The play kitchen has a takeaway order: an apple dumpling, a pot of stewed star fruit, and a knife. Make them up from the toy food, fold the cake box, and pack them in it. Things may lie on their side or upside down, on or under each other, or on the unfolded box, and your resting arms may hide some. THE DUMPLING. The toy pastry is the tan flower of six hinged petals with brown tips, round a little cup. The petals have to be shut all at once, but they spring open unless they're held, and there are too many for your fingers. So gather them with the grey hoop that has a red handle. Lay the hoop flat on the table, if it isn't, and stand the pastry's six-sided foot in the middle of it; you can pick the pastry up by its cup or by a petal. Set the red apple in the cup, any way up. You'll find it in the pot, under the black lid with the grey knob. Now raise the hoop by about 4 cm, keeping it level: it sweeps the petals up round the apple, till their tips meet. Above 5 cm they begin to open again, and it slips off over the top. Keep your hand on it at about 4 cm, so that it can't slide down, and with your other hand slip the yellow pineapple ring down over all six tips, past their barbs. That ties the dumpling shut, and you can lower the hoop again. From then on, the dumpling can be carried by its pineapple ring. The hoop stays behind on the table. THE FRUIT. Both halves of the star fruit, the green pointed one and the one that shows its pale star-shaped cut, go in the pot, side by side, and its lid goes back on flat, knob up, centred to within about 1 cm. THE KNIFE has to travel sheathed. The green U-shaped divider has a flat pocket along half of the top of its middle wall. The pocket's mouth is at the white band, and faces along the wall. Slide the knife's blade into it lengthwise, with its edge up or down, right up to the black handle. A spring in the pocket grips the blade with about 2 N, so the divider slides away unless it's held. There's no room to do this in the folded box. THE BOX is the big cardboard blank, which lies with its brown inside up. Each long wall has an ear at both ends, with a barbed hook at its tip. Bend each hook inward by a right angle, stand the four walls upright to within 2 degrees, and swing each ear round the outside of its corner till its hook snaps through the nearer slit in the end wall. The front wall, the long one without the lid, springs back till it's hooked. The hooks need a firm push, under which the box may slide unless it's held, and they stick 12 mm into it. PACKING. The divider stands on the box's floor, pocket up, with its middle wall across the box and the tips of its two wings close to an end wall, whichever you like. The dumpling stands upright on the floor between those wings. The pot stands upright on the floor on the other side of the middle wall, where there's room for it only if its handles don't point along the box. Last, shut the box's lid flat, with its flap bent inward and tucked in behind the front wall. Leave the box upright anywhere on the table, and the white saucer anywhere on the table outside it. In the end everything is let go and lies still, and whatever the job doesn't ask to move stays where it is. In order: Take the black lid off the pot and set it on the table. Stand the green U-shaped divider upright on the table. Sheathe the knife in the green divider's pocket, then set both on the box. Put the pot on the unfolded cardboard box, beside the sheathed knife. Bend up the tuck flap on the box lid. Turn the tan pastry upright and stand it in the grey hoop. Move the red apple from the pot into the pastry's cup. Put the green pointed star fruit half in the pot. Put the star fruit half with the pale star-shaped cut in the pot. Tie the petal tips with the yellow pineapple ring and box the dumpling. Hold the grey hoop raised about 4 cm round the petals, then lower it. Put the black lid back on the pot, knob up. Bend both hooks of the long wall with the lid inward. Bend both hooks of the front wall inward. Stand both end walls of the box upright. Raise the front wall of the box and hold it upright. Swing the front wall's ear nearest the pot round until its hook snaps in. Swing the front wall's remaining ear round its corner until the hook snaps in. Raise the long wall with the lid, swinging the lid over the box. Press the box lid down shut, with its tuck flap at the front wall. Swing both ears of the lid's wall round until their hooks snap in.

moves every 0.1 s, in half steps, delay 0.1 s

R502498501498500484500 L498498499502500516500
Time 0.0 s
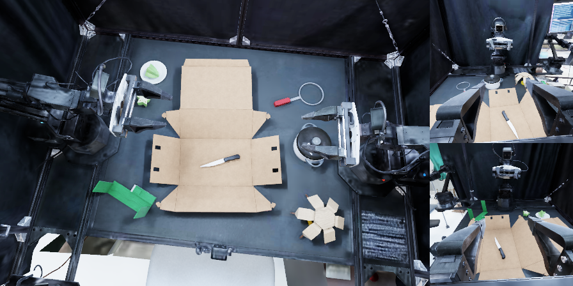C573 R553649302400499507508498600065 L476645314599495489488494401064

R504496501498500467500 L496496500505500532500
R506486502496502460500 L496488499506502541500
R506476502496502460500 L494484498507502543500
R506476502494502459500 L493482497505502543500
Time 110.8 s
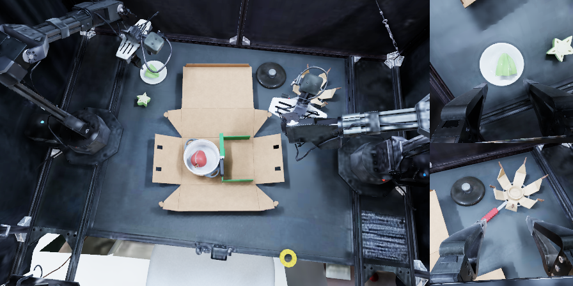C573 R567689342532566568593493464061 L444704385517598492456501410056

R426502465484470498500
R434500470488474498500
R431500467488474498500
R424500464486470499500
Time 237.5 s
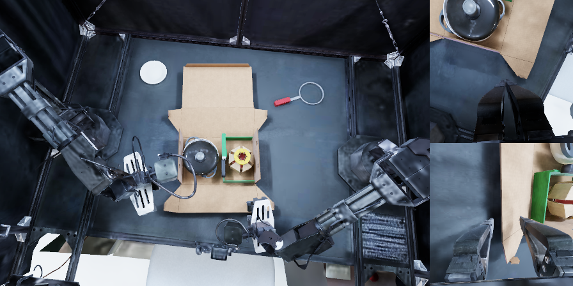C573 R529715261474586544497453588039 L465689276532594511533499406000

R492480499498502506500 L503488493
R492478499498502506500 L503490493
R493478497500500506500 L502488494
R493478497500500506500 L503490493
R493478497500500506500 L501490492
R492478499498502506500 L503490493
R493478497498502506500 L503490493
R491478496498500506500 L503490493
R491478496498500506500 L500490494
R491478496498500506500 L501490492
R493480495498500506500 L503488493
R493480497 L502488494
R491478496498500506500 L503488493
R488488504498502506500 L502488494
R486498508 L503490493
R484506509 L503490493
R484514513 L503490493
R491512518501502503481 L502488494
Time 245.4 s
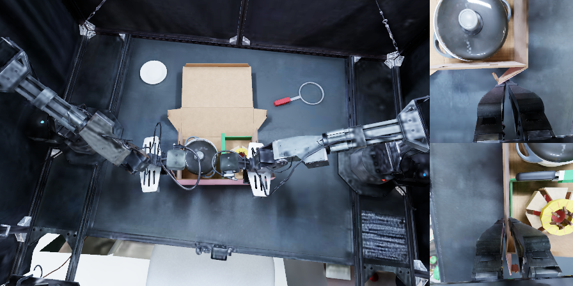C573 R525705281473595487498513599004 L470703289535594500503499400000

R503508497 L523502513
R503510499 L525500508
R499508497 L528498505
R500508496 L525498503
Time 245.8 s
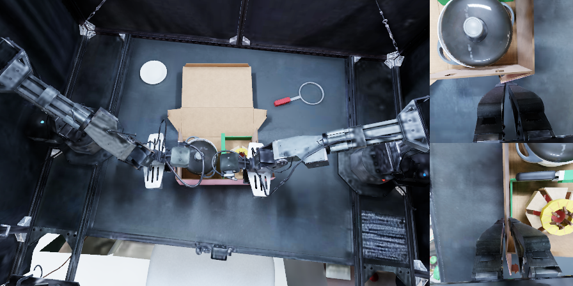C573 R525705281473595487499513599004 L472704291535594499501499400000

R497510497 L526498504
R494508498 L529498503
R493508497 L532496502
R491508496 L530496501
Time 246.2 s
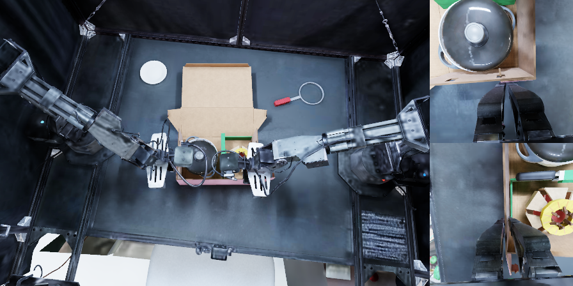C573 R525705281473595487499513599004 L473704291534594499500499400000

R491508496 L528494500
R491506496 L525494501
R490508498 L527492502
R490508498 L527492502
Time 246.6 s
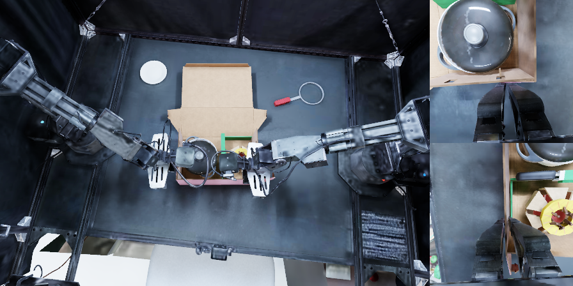C573 R525705281474596487499513599004 L474705291533594499500499400000

R491508496 L525492501
R491506496 L525492501
R490508498 L525492501
R490508498 L525492501
R491508496 L525492501
R491508496 L527490502
R491508496 L525492501
R493508497 L527492502
R490506498 L525492501
R490508498 L527492502
R491508496 L527490502
R492508499 L525492501
R490506498 L525492503
R490506498 L525490501
R491508496 L527490502
R491508496 L527490502
R490506498 L527490502
R495508496 L531486503
R499508497 L535480503
R503508497 L527482502498498495500
R507510498 L519482501498498493500
R505508498497502501518 L516484493498498493500
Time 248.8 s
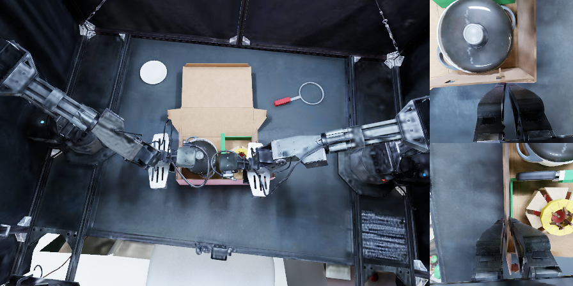C573 R525705281473596487499513599004 L474705291532595499500499400000

R505508498498500499518 L513482484497498492500
R503506497500500500514 L512486470498500495500
L514488458
R509478499 L514492452
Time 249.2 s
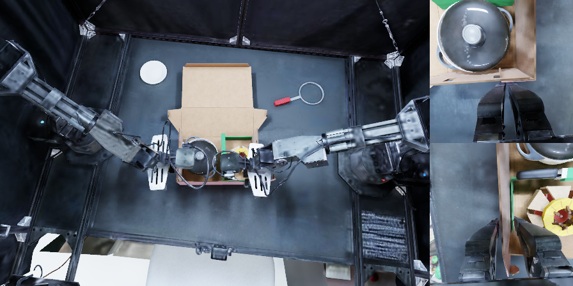C573 R526706281473595486499514599021 L474703289534594499501499400000

R517452500 L514494452
R520428499 L512496468
R518416498 L511498483
R531432486506514507500 L509500493
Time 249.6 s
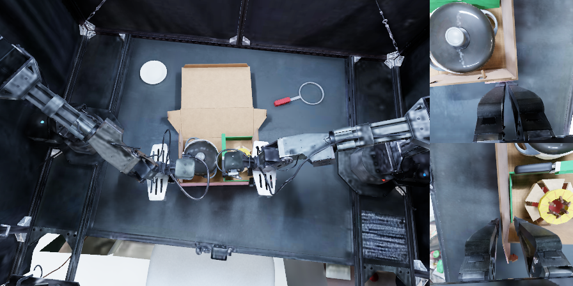C573 R530701281475596487499513599021 L475702283534594499500499400000

R547452478513530511500 L510500495
R565468465517536511500 L510498495
R569478465519534512500 L510498495
R545484479515520510500 L511498494
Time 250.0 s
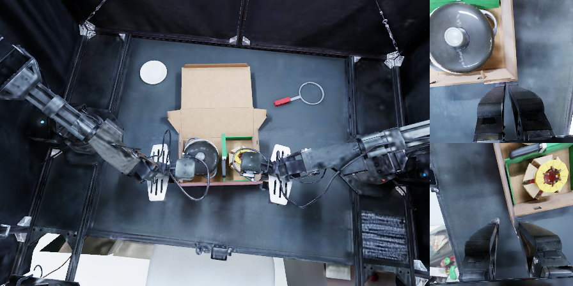C573 R538694277471596499520507598021 L475702283534594499500499400000

R533506487512514507500 L510498495
R529522492510514506500 L508500495
R527524491509514505500 L508498495
R516524491507506505479 L511498494
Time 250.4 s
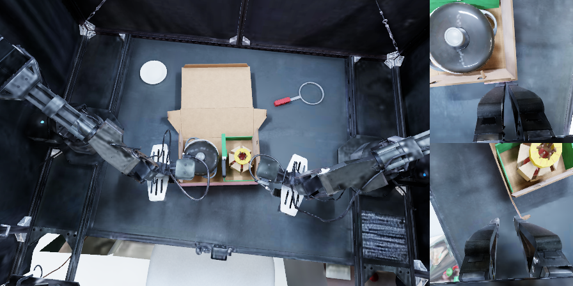C573 R545696275468594511533500594021 L475702283534594499500499400000

R506522496503500503479 L508498495
R501522498501498503490 L508498495
R498522499 L510498495
R500522500 L511498494
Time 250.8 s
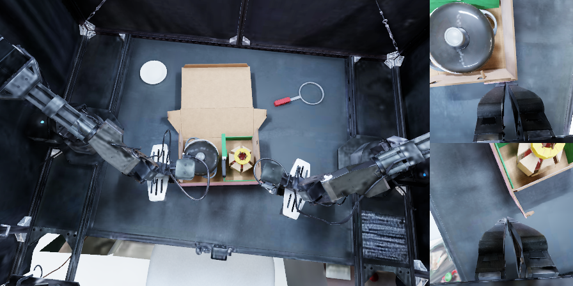C573 R546699274467594512533500594000 L475703283534594499500499400000

R499522502 L508498495
R499522502 L511498494
R502522501 L510498495
R499516502 L508498495
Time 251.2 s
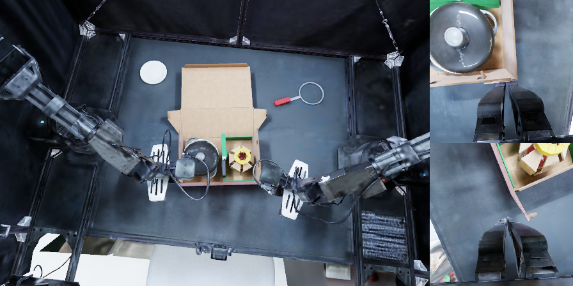C573 R546702274466594511533500594000 L475703283534594499500499400000

R502510501 L508498495
R502506501 L510498495
R500504500 L508498495
R499504502 L511498494
L508498495
R500504500 L510498495
L508498495
L511498494
R500504500 L511498494
R502506501 L508498495
L511498494
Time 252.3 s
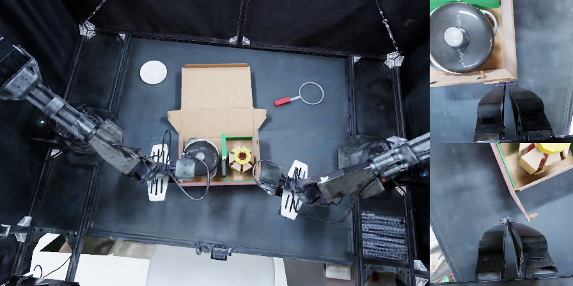C573 R546703274467594512533500594000 L475703283534594499500499400000

L511498494
L508498495
L511498494
L508498495
L511498494
L511498494
L511498494
L508498495
L508498495
L508498497
L508498495
L508498495
L508498497
L508498495
R504506523500490500500 L508498497
R512514547500480500500 L508498497
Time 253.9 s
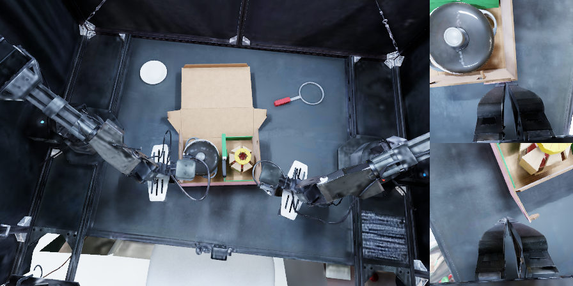C573 R546704274467594512532499595000 L475703283534594499500499400000

R509508555500478500500 L508496497
R501498548499482502500 L508496497
R494494536499480504500 L508496495
R492492538499480504500 L508498497
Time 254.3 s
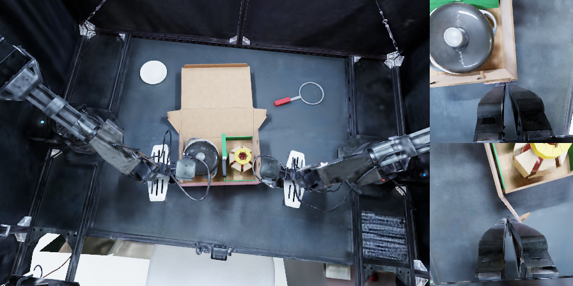C573 R548707282466594507515498599000 L475703283534594499500499400000

R486494537497482501500 L508498497
R480492535497484501500 L508498497
R473494530497484501500 L508498497
R466492526499482504500 L505496498
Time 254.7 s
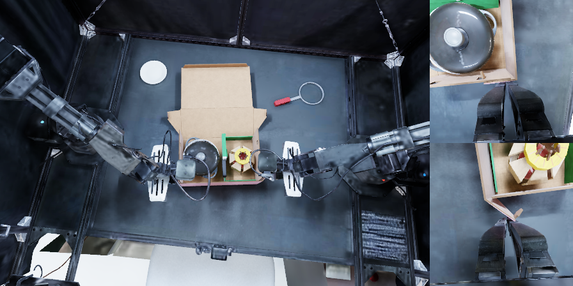C573 R546707287467594502502499600000 L475703283534594499500499400000

R463490518498488506500 L500500494
R463490513499494504500 L493504491
R469488509 L493506491
R472490506 L496506494
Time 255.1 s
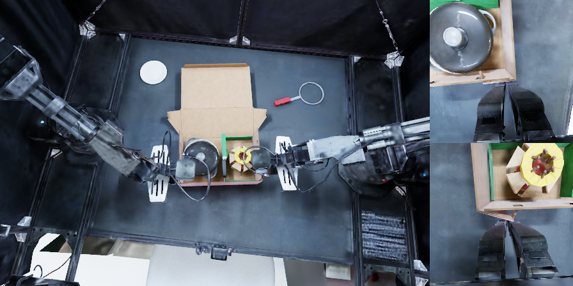C573 R542707289467594499495499600000 L475702281535594498501498400000

R472488506 L499506502
R474488507 L499506502
R474488505 L501506503
R472486506498500506500 L506504502
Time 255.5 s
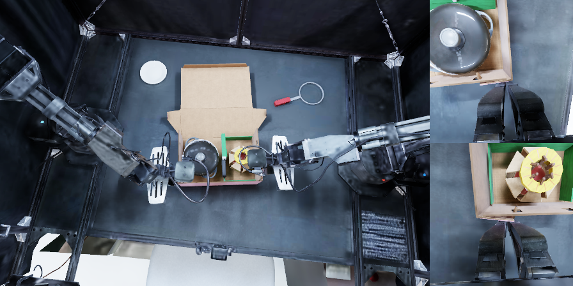C573 R541707290468595499495499600000 L475703281535594498501498400000

R468486505498500506500 L510504502
R468484505498500506500 L514502503
R473484504499502508500 L514498503
R476484506499502508500 L514496503
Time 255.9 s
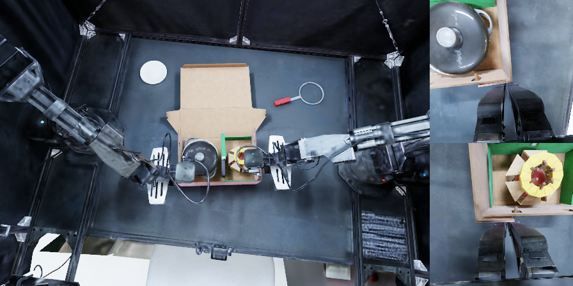C573 R539708290468595498495500600000 L475704281534594499500498400000

R477484504499500508500 L514496503
R477484504499500508500 L514494503
R477484504499502508500 L514496503
R477482504499502508500 L514496503
R479482505499502508500 L514496503
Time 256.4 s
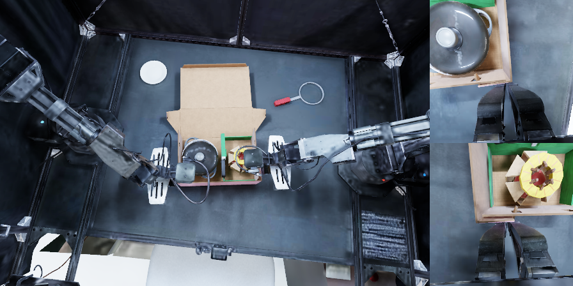C573 R539708290468595499494500600000 L475704281534594499500499400000

R479484505500502506500 L514496503
R480482503499502508500 L514496503
R480484503499500508500 L513496505
R480484503499502508500 L514496503
R480484503499500508500 L514494503
R479482505499502508500 L514496503
R480484503499502508500 L513496505
R497468503499502508500 L489478506
R513454499502500507500 L467458507498498495500
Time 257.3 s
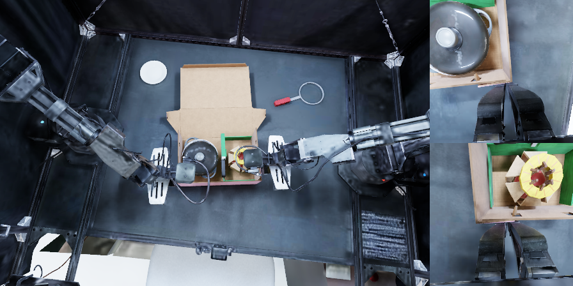C573 R539707290468595499495500600000 L475703281534594499500499400000

R529446498502500507500 L448448506
R529452486507500505500 L452456531493500497540
R523464473511500504500 L463466556488498498540
R517468466514498503500 L474474573484494498540
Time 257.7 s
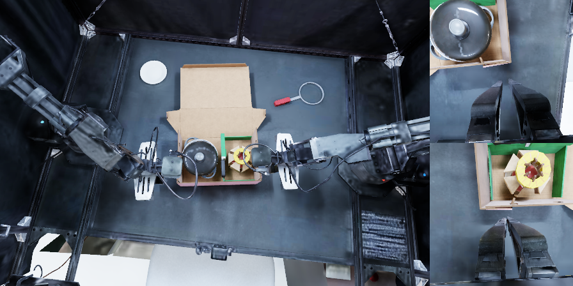C573 R542701289466594502496496600000 L468695283537593495500495400020

R509474461518498503500 L479480577482494497528
R499474459522498504500 L482480579482494495515
R490470453521498506500 L485482578482492495505
R488474453522496504500 L485482578480492496500
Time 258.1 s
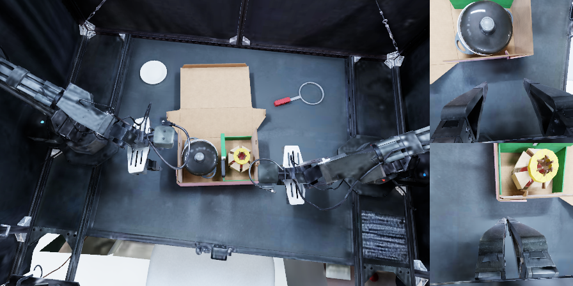C573 R545697282465593513496485599000 L465690297540591487501485401057

R489476457523498502500 L485484578479492498500
R487476456523498502500 L485484578479492498500
R490474475522500504500 L488488575477492498500
R492470493522500504500 L492490576475492497500
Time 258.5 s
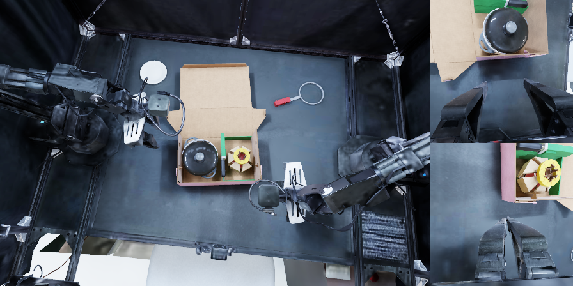C573 R544695275465590525495471596000 L463685312544587479501476403057

R493466506522500504500 L493492574475490497500
R481480504520500504500 L499498575475492499500
R469492497518500505500 L507500576474494496500
R462500492516500504500 L513498576474492494500
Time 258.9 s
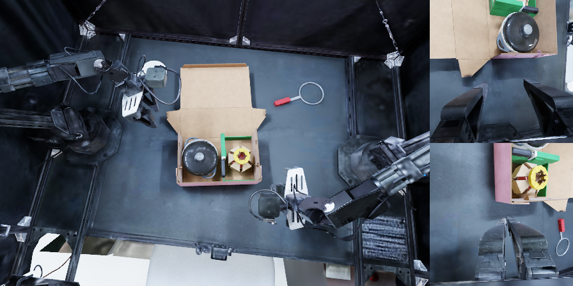C573 R543692275464586537495459591000 L461685326546584471503465406057

R453508488514500503500 L518502576475492492500
R446514485514500503500 L522508577475494492500
R442516484513502505500 L524510576475494492500
R441516481513500505500 L523510578475494492500
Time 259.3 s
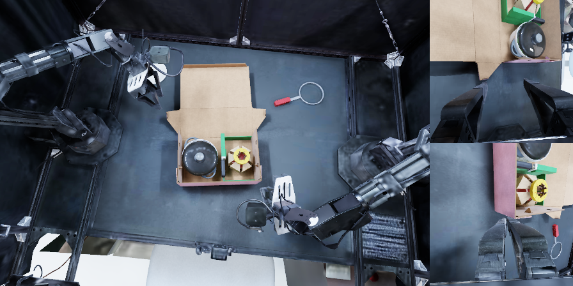C573 R535696273464582544494450587000 L463686340550578462505454412057

R441518481513500505500 L525512578476494491500
R440516483513500505500 L523512578476494491500
R443512486511500504500 L523512578478494491500
R443512493509502504500 L523510580478494489500
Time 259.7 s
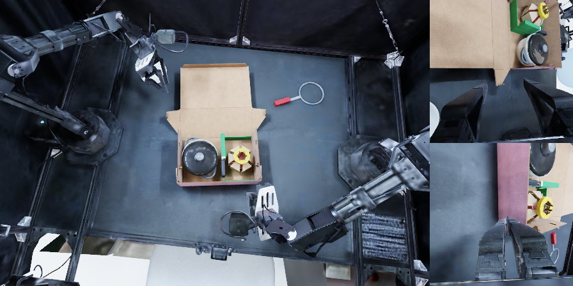C573 R526702271463578551494443582000 L467690353553571453506442419057

R444510495509502505500 L523510580478494489500
R448506506507502505500 L523510580478494489500
R452504514505502504500 L523508580478496489500
R453500516 L521508579478496489500
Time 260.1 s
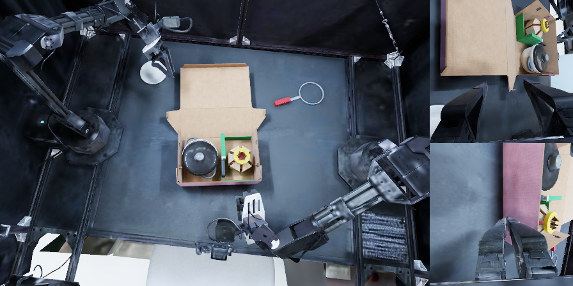C573 R518706269462575555494439579000 L470693367557563446506432427057

R453500521 L524514576481496488500
R457498522 L523518567485496490500
R462494522 L523518558488496491500
R469490518 L519510540490496492500
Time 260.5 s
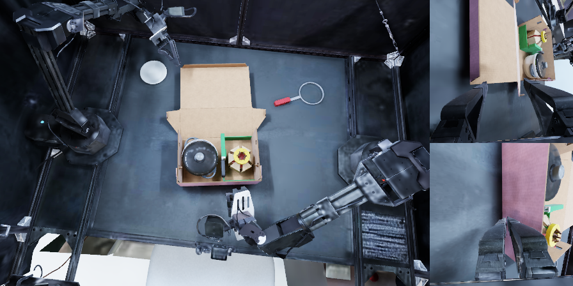C573 R512710272463574556494438578000 L474698379559555441505424435057

R473488515 L516510525495496492500
R475488514 L515512517498498493500
R476486512 L515512512
R478486513 L515508510
